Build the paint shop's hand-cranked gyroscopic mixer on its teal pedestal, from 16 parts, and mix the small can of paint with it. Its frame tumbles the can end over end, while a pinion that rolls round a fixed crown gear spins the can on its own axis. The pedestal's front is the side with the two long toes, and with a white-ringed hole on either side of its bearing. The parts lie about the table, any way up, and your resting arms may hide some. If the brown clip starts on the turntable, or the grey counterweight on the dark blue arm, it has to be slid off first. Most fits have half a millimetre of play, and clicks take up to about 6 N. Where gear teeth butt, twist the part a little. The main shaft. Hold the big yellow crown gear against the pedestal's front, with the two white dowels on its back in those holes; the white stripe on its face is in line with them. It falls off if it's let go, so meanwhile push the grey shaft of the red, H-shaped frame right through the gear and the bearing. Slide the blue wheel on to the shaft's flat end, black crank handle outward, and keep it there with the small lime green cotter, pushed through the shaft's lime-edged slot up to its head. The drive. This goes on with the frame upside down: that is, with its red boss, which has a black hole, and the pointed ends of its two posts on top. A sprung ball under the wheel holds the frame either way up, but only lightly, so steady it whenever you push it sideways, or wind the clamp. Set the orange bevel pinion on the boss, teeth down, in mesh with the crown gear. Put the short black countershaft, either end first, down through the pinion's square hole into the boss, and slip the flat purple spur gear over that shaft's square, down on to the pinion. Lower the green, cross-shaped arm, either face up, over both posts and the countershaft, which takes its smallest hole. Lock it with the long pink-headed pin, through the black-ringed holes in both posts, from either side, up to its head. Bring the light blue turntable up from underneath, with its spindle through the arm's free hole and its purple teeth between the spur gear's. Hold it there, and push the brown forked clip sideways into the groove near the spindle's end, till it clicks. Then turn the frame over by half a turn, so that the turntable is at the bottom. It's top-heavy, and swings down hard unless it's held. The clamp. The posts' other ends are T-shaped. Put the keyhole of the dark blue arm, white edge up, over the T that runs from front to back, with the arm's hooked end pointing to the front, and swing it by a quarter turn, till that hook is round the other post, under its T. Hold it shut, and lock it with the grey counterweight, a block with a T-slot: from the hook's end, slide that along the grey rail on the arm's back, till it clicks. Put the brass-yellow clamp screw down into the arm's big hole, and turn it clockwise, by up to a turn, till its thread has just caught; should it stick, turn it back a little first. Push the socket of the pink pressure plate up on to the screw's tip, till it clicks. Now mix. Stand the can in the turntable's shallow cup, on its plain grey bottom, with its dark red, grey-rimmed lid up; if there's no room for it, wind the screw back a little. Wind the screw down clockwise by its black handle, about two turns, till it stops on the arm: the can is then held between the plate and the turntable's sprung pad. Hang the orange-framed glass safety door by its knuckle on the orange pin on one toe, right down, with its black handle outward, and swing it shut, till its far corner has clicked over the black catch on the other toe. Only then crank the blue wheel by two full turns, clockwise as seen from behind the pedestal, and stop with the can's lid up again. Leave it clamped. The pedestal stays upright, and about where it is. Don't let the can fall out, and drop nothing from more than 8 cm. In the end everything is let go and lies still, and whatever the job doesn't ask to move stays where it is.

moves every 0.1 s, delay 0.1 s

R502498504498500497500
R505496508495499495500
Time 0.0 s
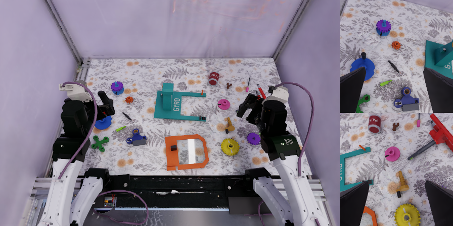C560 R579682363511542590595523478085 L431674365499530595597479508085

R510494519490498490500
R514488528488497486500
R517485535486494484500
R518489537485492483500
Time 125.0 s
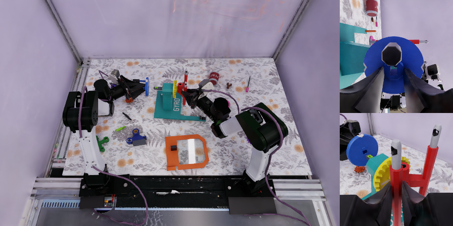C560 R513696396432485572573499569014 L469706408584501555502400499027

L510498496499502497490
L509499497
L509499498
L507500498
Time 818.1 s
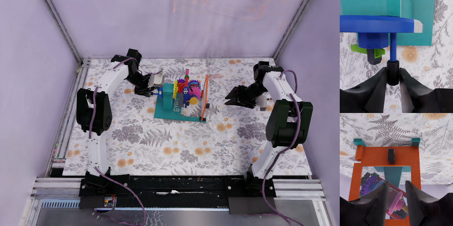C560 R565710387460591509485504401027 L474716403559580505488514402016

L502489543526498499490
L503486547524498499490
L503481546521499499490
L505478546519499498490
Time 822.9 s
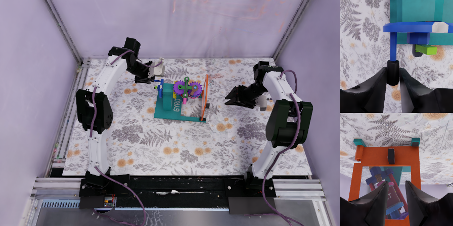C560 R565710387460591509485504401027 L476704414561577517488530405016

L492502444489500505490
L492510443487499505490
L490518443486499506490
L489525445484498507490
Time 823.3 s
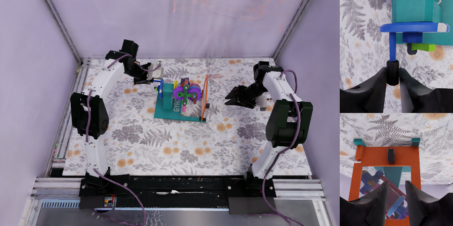C560 R565710387460591509485504401027 L475702411562575521489535407016

L489531446483498507490
L489532446481498508490
L488535447479498509490
L488538448478498509490
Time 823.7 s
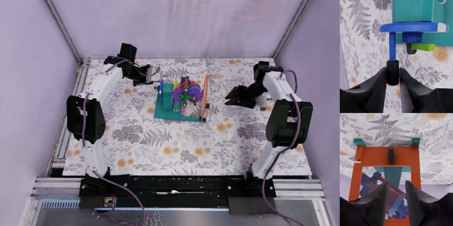C560 R565710387460591509485504401027 L475701411564572527490542410016

L488541448478498509490
L489541450479498509490
L490541452479499508490
L491539453478499508490
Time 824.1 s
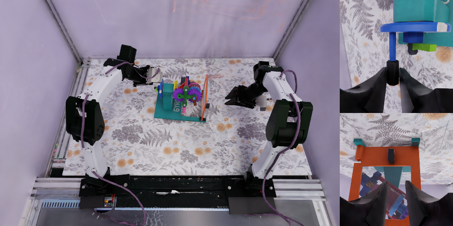C560 R565710387460591509485504401027 L475702412564571529491545411016

L491538453478499508490
L491537452478499508490
L491537452477499508490
L491537452477499508490
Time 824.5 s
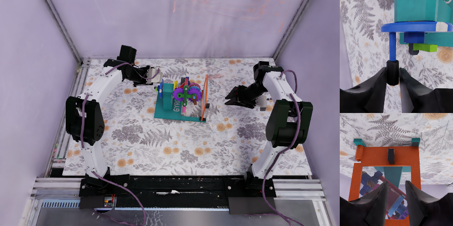C560 R565710387460591509485504401027 L475702412564571530491546412016

L491537452477499508490
L491537452477499508490
L491537452477499508490
L491535453477499508490
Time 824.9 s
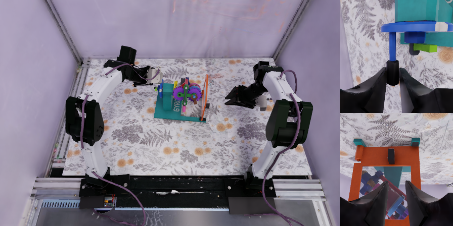C560 R565710387460591509485504401027 L475702412564570531491547412016

L491535454476499508490
L491534454476500507490
L491534455476501507490
L491534455476501506490
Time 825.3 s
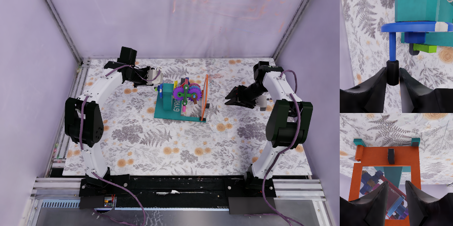C560 R565710387460591509485504401027 L475702412563570533492548413016

L492534455476501506490
L491534455476501506490
L492534455475501506490
L492534455475501506490
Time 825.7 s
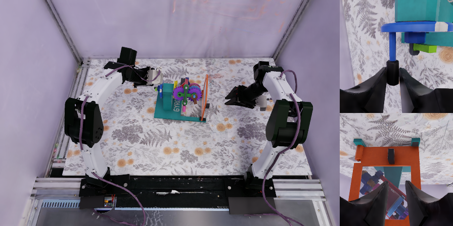C560 R565710387460591509485504401027 L475702412563570533492548413016

L492534455475501506490
L492534455475501506490
L491534455475501506490
L500500500500500500490
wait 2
L499501496
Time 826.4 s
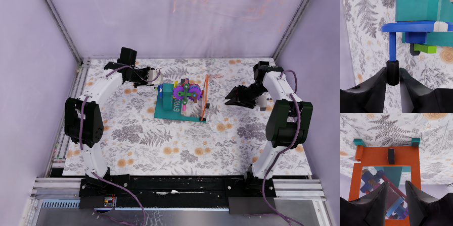C560 R565710387460591509485504401027 L475703412563570534492549413016

L499500495
L499500495
L499500495
L500497494493501501490
L501494493488502501490
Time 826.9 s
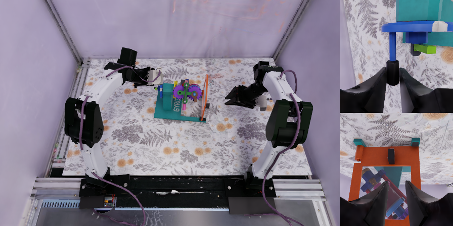C560 R565710387460591509485504401027 L475702412563570534492549413016

L501493489483502502490
L501494485480503502490
L500495478479503502490
L499496470476503502490
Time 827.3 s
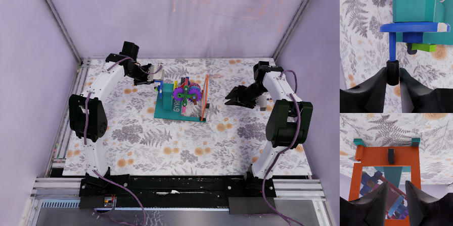C560 R565710387460591509485504401027 L475701411560576523490536407016

L497499467480503501490
L496501464483503501490
L495506463486502501490
L494510461487502501490
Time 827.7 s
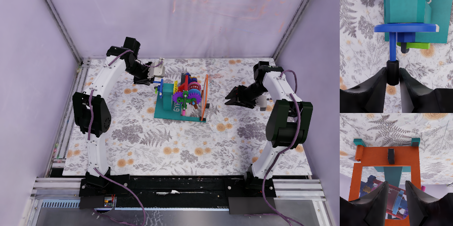C560 R565710387460591509485504401027 L475700408559580515489526404016

L493514459487502502490
L493517458486502502490
L493521462487501503490
L493523468489501504490
